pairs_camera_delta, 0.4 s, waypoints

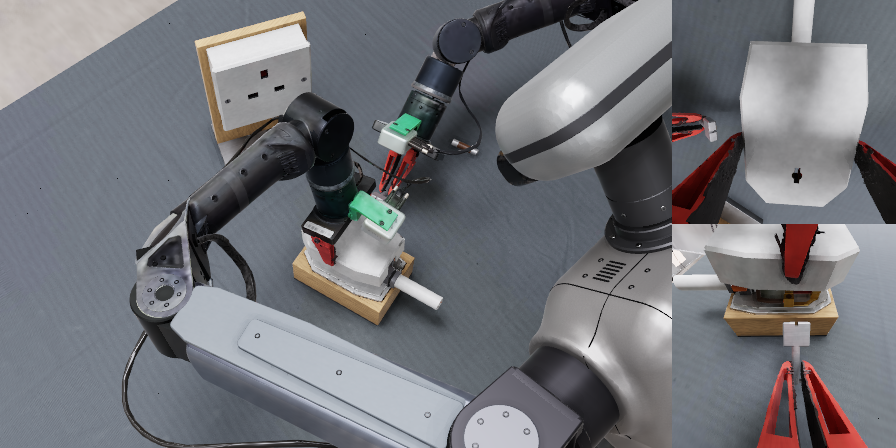R 77 -53 1246, -42 89 19, -85 -46 26, 6. L 15 16 1159, 16 56 81, -52 75 -42, 87. Camera 1132, 0 -49 -87

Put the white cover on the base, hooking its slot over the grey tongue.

R: position x=+0 y=+0 z=+0 grip=-6 | L: position x=+2 y=+4 z=+5 rotation rx=-0.1 ry=+0.0 rz=-0.2 grip=-40
